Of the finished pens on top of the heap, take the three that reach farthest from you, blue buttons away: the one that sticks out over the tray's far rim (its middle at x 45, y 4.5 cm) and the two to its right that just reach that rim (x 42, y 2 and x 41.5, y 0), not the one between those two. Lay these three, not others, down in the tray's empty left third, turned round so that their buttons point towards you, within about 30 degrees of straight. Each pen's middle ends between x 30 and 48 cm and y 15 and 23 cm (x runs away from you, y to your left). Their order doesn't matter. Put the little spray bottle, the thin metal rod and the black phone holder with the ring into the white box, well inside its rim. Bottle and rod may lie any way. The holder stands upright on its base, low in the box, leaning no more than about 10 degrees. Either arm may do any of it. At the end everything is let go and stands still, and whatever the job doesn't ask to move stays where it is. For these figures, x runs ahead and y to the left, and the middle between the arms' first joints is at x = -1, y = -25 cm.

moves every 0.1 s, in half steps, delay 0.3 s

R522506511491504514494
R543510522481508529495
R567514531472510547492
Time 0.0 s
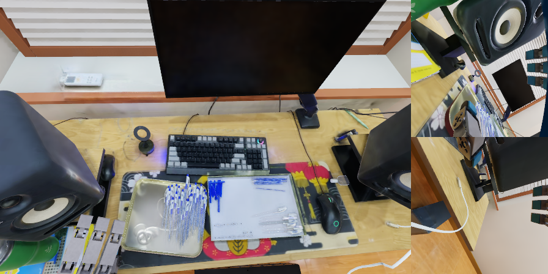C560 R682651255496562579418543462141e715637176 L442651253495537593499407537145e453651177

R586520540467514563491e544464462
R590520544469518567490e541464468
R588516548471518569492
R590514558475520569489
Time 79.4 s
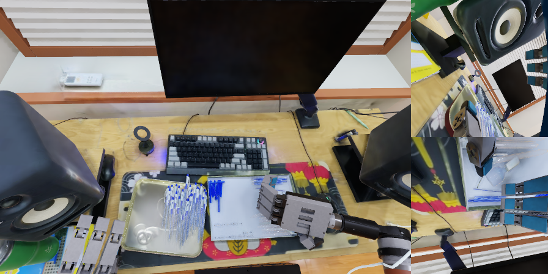C560 R571671287520572567578530445039e680632227 L442651253495537593499407537144e453651177

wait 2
R500492500
R500484500
R498476492495502516500
R499470484493504534500
R536466496485514525500
R570462507475522515500
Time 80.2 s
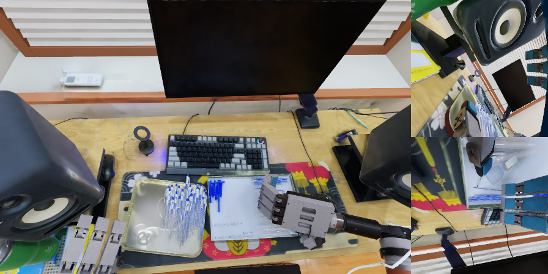C560 R571669287518573566577531445040e681633226 L442651253495537593499407537144e453651177

R580470506478522509500
R588484500482520503500
R590488496486518499500
R588492492488514497500
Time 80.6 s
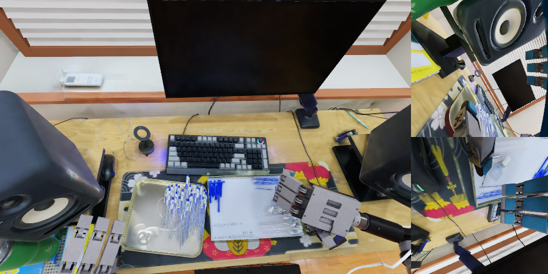C560 R581661286512583555565535432040e687638217 L442651253495537593499407537144e453651177

R570492493492512498500
R552494496496510498500
R524498497
R506500500
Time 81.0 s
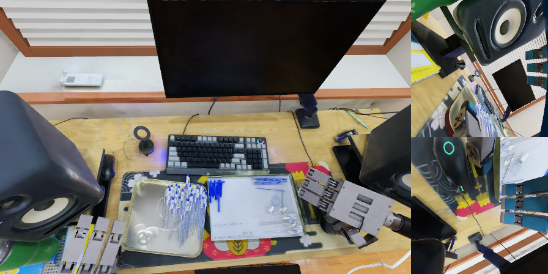C560 R599658285519588544556527421041e692642206 L442651253495537593499407537144e453651177

hold
hold
L521500513490494500500
L543502524478490501500
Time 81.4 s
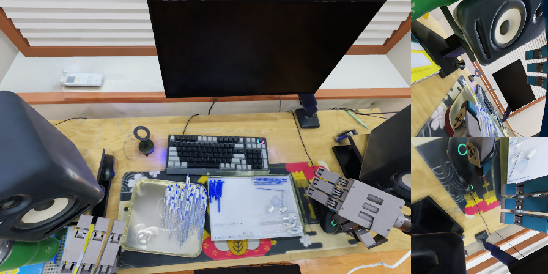C560 R604658285521588542553526419041e694643203 L442651253495537593499407537144e454651177

L570504537464484502493
L592502548456478502493
L592506552454474502500e640454454
L588510556454476502500e595452424
L584516556456480502500
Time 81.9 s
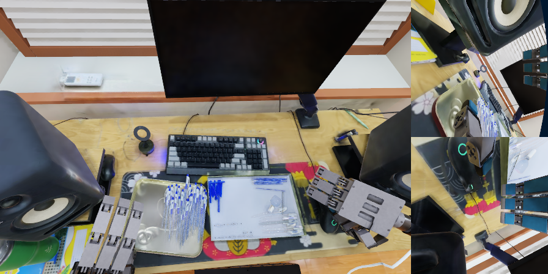C560 R604658285521588542553526419041e694643203 L454652261486556582495417556135e471649171

L582520556458482500500
L573522559458482500500e513480475
L571524561464482500500
L544508536480490501500
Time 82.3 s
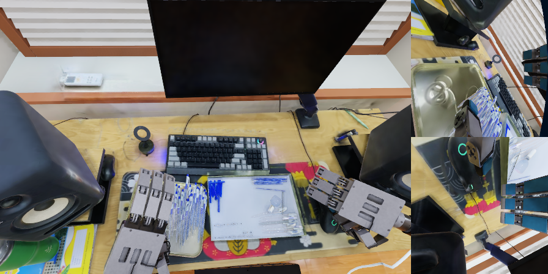C560 R604658285521588542553526419041e694643203 L471655274472580553484442580136e491640159

L514496509
Le482508495
Le482508495
Le482508495
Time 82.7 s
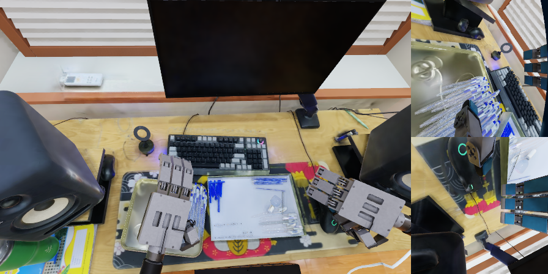C560 R604658285521588542553526419041e694643203 L482659283467589532475459588137e492638157

L502496502500502498500e494504502
L510486510502502496500e488506503
L521470521504502494500e484510509
L533458527507506488500e475514515
L543446530509508486500e465520520
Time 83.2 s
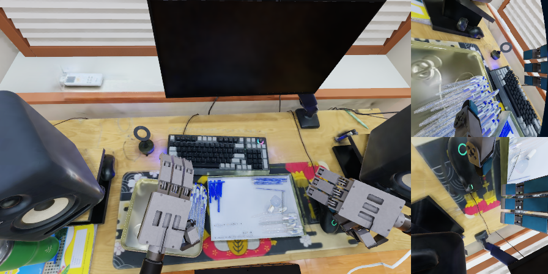C560 R604658285521588542553526419041e694643203 L483659284468589533475459588137e491638158

L551438532507510484500e457522526
L563434529505512482500e450524534
L567432523507514484500e444522538
L573436513503518482500e436520545
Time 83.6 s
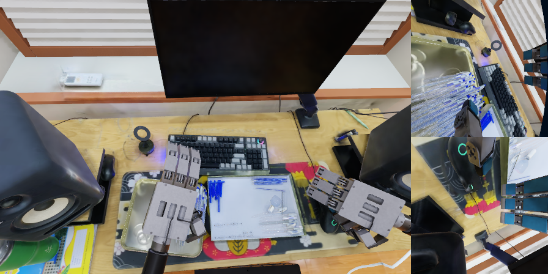C560 R604658285521588542553526419041e694643203 L491649290478590538475457587137e485642161

L576446505499518484500e430518551
L574456495497518488500e421512557
L573472485490520490500e417506562
L561488477488518493500e413500566
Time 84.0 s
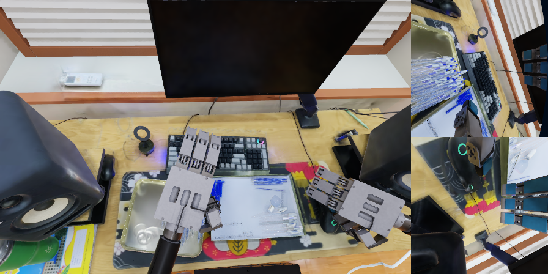C560 R604658285521588542553526419041e694643203 L504637294494591541478459589136e474646169

L545504472486516499500e411490564
L525524471484512505500e409482568
L511538470480508505500e409472566
L487552475479502511500e413464562
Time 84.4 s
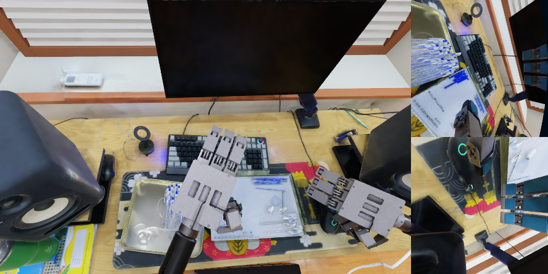C560 R604658285521588542553526419041e694643203 L519631290508594534487467594136e456647182

L467556479481496515500e417458556
L447560482481492517500e420452552
L433556487483490517500e426450543
L418552492485486517500e432448537
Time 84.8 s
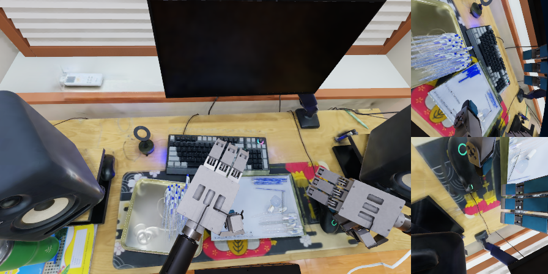C560 R604658285521588542553526419041e694643203 L520641284503599516492484598136e435641197

L416544496489484518500e441448529
L414538498491484518500e449452524
L420530498491484514500e457458516
L432520499493486512500e467464513
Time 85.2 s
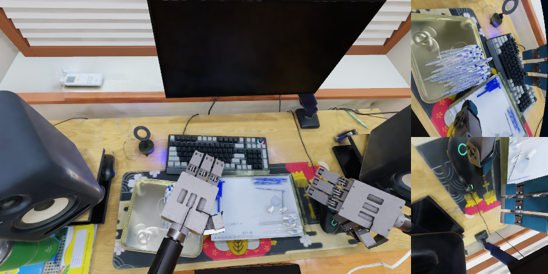C560 R604658285521588542553526419041e694643203 L504653281490599503484495599136e419630206

L452512500498490510500e478474509
L472506501500494504500e486484503
L490502502e492494500
L498502500
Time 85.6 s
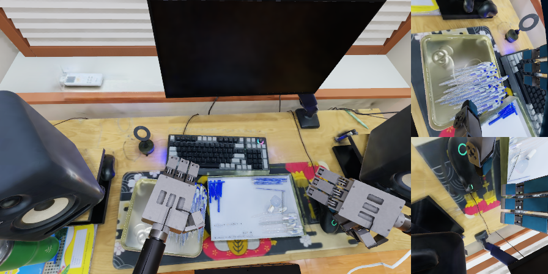C560 R604658285521588542553526419041e694643203 L489659281480598496473499596136e411622209

hold
hold
hold
L504504502496496502500
